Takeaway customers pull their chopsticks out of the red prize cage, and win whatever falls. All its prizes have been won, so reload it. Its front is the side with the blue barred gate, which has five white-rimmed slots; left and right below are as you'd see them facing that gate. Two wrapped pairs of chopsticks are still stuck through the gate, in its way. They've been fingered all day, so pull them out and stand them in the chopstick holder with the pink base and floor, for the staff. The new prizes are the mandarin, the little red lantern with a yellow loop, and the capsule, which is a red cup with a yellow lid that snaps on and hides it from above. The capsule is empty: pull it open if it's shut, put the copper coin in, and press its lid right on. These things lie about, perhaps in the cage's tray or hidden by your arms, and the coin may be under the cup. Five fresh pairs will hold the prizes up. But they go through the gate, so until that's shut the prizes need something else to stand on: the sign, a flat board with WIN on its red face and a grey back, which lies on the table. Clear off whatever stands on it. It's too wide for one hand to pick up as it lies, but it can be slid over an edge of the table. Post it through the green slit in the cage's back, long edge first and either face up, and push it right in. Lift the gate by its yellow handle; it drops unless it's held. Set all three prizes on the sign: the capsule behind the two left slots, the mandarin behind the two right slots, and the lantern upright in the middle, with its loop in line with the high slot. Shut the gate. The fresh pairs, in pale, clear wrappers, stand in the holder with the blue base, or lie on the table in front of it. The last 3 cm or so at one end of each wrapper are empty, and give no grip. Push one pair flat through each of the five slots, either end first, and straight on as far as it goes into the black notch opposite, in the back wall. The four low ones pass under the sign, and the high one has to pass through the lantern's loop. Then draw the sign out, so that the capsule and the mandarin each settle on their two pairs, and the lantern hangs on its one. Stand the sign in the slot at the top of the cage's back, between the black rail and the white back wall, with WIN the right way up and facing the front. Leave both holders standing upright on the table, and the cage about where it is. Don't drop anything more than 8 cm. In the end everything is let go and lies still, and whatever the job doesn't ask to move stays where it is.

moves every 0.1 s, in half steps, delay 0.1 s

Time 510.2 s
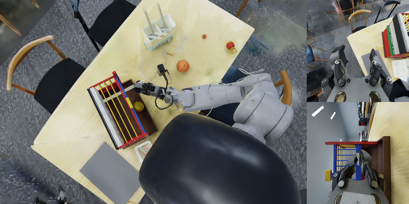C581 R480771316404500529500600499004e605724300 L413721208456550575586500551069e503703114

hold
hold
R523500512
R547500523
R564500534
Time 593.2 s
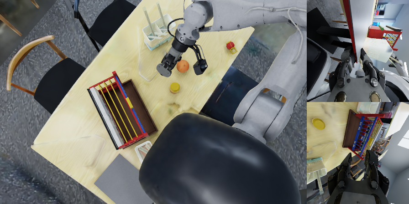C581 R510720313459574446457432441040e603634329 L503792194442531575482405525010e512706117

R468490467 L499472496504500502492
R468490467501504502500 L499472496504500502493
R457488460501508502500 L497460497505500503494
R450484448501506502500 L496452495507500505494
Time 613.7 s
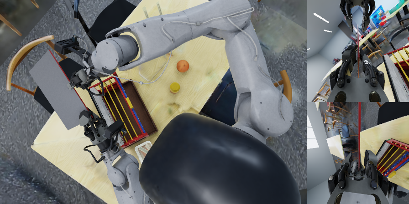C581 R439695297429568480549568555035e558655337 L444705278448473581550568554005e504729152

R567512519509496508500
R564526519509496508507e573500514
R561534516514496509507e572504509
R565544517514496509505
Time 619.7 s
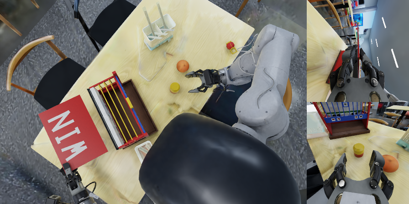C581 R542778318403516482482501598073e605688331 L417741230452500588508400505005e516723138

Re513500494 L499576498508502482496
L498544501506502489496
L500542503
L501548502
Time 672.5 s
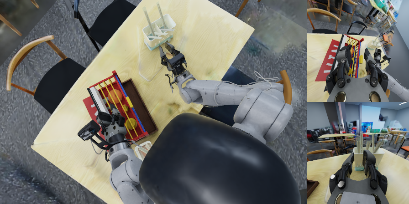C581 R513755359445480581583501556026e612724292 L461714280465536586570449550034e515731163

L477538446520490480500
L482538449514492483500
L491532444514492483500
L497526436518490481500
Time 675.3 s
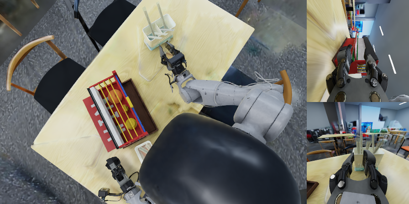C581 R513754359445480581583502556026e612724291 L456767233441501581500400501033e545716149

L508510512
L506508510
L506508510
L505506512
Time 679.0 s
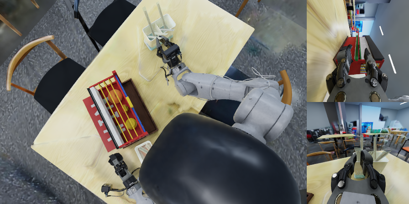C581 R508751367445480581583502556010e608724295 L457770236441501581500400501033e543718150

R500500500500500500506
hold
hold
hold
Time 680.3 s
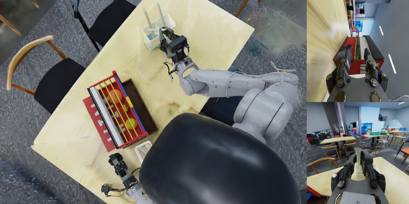C581 R510721360448482583583511554010e620716296 L457770236441501581500400501033e543718150

R497504460470508526500
R497514460468508528500e475548413
R497512460468508528500e473546405
R500518463467510526500
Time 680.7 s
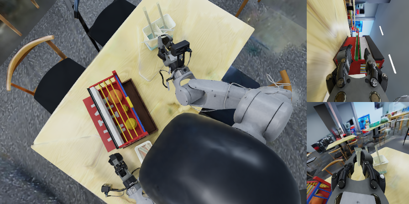C581 R510722352454492589581537545010e616723283 L457770236441501581500400501033e543718150

R500518463468510525500
R498520462468510525500
R501522462466510525500e470516407
R505526464466510522500e470510401
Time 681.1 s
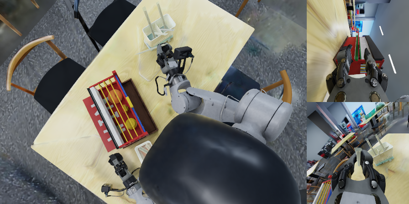C581 R509726345460505592575559530010e611728268 L457770236441501581500400501033e543718150

R511530467466510522500
R514536467463510519500
R516538470463512516500
R520544472464512513500e480486422
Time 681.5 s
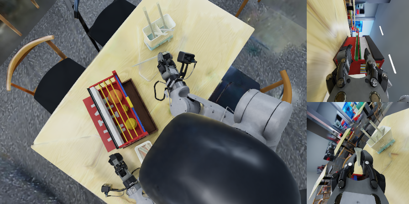C581 R511733338464522591568573509010e607728252 L457770236441501581500400501033e543718150

R525552473461510510500e480482422
R532556475460510508500
R534556478460512506500
R534558478461510504500
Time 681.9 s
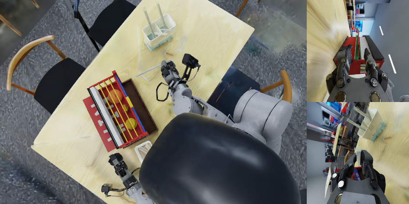C581 R516744333468545583563576484010e604725240 L457770236441501581500400501033e543718150

R531556478463510506500
R534554478461510504500e480484459
R533552477461510504500e476488463
R532548475461510504500
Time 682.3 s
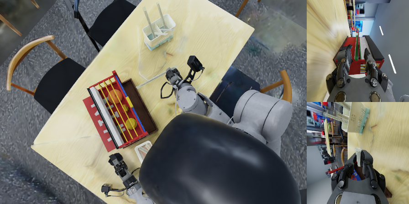C581 R521755328470565570559570460010e601723234 L457770236441501581500400501033e543718150

R520528483479506503500
R510506496493506501500
hold
Re505502506
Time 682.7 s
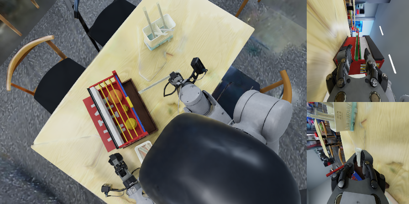C581 R524759326471572564557566451010e598721229 L457770236441501581500400501033e543718150

Re507502508
Re508502506
R524510487508490509500
R547520472513478518500
R556528470507484508500
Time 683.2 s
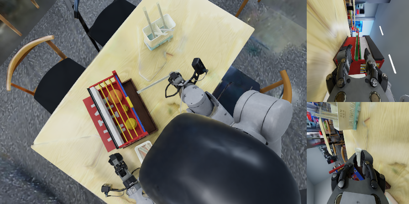C581 R526759324460564565553574459010e605716228 L457770236441501581500400501033e543718150

R559528470508484506500
R553524467513478518500e596418504
R556534470508484506500e577436513
R556534470507482505500
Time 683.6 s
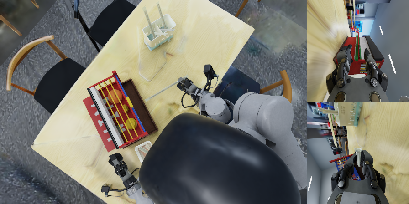C581 R534762319448556565550581470010e620703225 L457770236441501581500400501033e543718150

R553524467512476516500
R553532473507484508500
R554534471507484508500
R551522467513478518500
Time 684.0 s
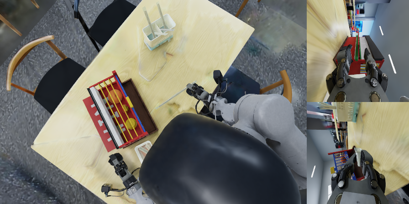C581 R542765314433543560542589484010e631693229 L457770236441501581500400501033e543718150

R551532474507484508500
R549528474501480510500
R548516469500472521500
R548516476488474516500
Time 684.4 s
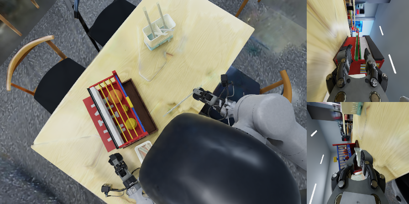C581 R552769307419531550532595494010e636690235 L457770236441501581500400501033e543718150

R531504487477476510500
R503484497470480505500
R491480505465484499500
R477468510462488499500
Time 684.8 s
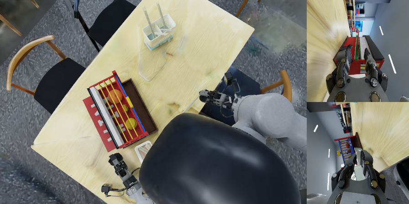C581 R555768306413536533529593476010e644686247 L457770236441501581500400501033e543718150

R472468514463490497500e516480539
R468466515464492495500e510490533
R465462520465494493500
R463460519465494493500
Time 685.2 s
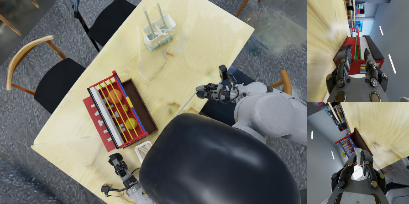C581 R549762310413547517534581452010e647683256 L457770236441501581500400501033e543718150

R463462519465494493500
R463466519465496490500e497524537
R462468517467496489500e493534538
R461472516468500488500
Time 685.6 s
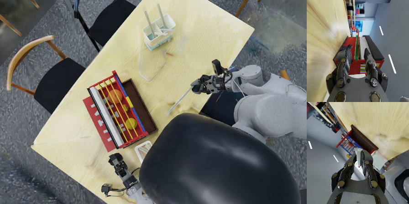C581 R543756312417555501540561432010e647685265 L457770236441501581500400501033e543718150

R464478510468500485500
R466488500471500482500
R468496496473502478500
R473510481479504473500e490512564
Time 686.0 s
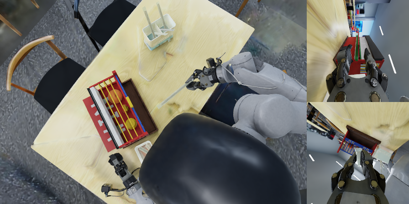C581 R537755312426566488546537419010e645691274 L457770236441501581500400501033e543718150

R476520473485504471500e493494577
R489538454487502464500
R491544450491502463500
R491540450495502467500e477492586
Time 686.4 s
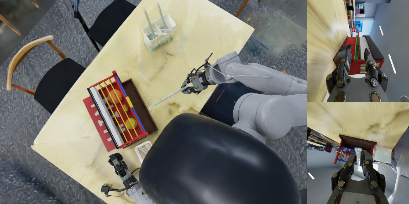C581 R535761307441580486547519414010e643693285 L457770236441501581500400501033e543718150

R492536457496502471500e474492583
R498532462497498476500
R496516480499498487500
R495512485499500490500
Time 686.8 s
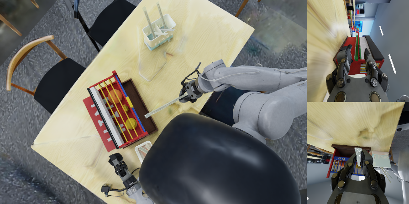C581 R534768299457589485548508413010e638693298 L457770236441501581500400501033e543718150

R497514484498502489500
R498514483498500489500
R498512489501500492500
R498512491499500493500
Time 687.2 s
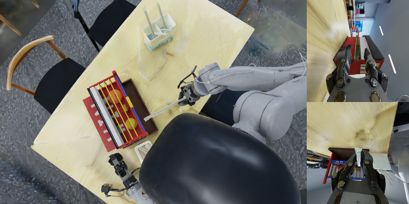C581 R534771296464592484547504412010e634695302 L457770236441501581500400501033e543718150

R498510491499500493500
R500510494500502494500
R499508493500502494500
R501510492499502493500
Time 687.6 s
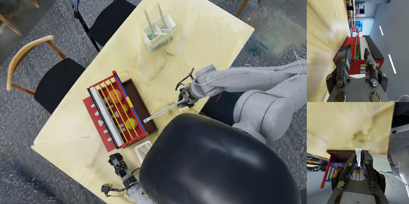C581 R534773295468594485547501412010e632697304 L457770236441501581500400501033e543718150

R498504494
hold
hold
hold
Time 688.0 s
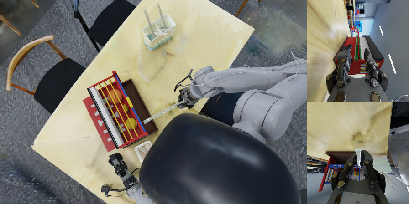C581 R534773294470594484546500411010e631699304 L457770236441501581500400501033e543718150

hold
R493502495
R488500489
R482500489
R481498490
R481498493
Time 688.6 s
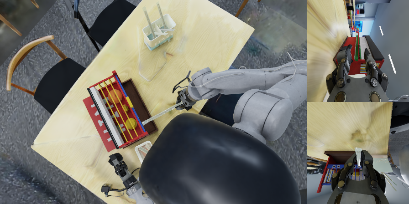C581 R531773292470594484546499411010e629702304 L457770236441501581500400501033e543718150

R485500495
R488500495
R489500496
R490500498
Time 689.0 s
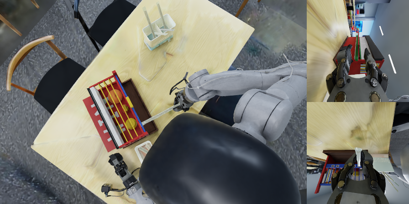C581 R529773291470594484546499411010e627704304 L457770236441501581500400501033e543718150

R493500498
R493500498
R493500498
R493502498
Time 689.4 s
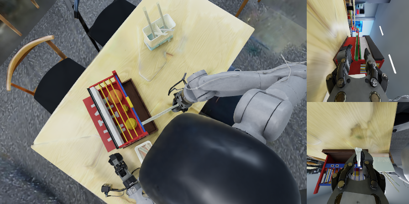C581 R528773290470594484546500411010e626706304 L457770236441501581500400501033e543718150

R493502498
R493500498e491500511
R493500498e491498514
R496500498
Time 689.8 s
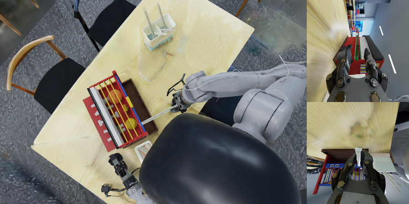C581 R526773289470594484546500411010e625707304 L457770236441501581500400501033e543718150

hold
hold
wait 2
R488500495502500499509
R474502488
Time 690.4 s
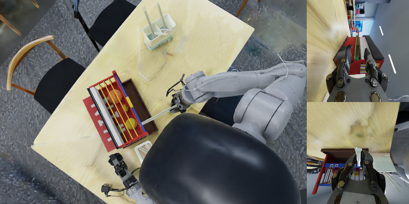C581 R526774289470594484546500411010e623708305 L457770236441501581500400501033e543718150

R455500478
R448498474
R440496467e443540504
R437496467e437536510
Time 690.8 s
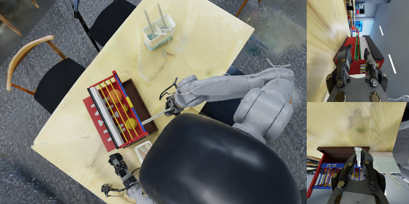C581 R517774284471594485545499411011e614716303 L457770236441501581500400501033e543718150

R437496470
R436496469
R448496471
R460496479e461506516
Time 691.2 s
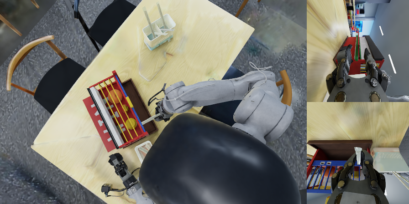C581 R507774279471594485546500411011e604722303 L457770236441501581500400501033e543718150

R471498485e468496528
R478500493
R481500490
R480498489
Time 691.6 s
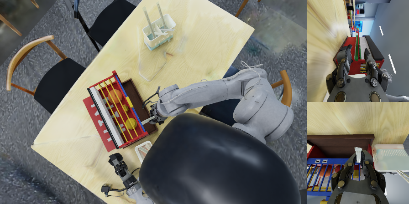C581 R502774276470594485546500411011e597723305 L457770236441501581500400501033e543718150

R485498492e483494517
R490498495e492490518
R496496498500498503514
R500496500500498503510
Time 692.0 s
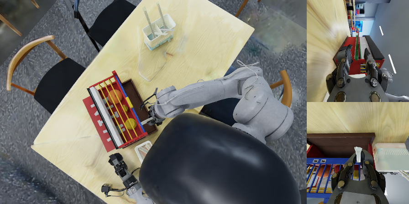C581 R500774275471594485546500411013e595723307 L457770236441501581500400501033e543718150

R500498500498498501506
Re499492514
R514474507e508478530
R529448518
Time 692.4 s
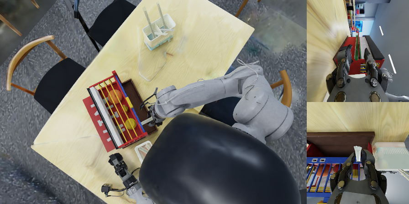C581 R501772275471594483546498411021e597721309 L457770236441501581500400501033e543718150

R537446537507498502500
R542458548511496504500
R546470550511494501500e542428554
R538488559517490501500e534426555
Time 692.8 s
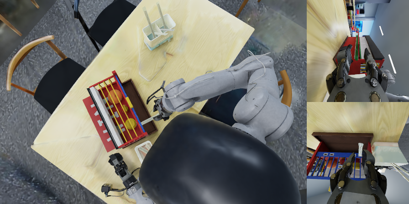C581 R509763282469594486548503413021e603712316 L457770236441501581500400501033e543718150

R531502576528488502500
R526508567525488502500
R527510561523488502500
R529512567525488502500
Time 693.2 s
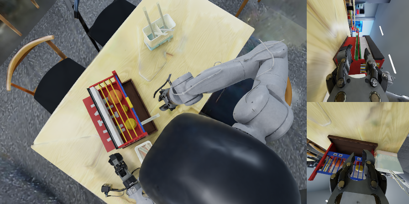C581 R513764294468595498554517418021e608702323 L457770236441501581500400501033e543718150

R528510563523488502500
R527508561524486500500
R528508569527486500500
R526508557521490500500
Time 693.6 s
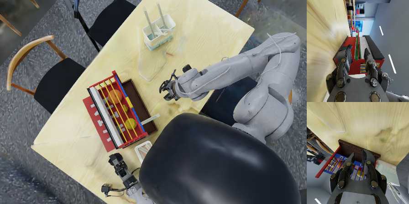C581 R518765309464592514561534429021e614692326 L457770236441501581500400501033e543718150

R525506553524488497500
R520502554531484497500
R517498547534484497500
R514494538534484497500
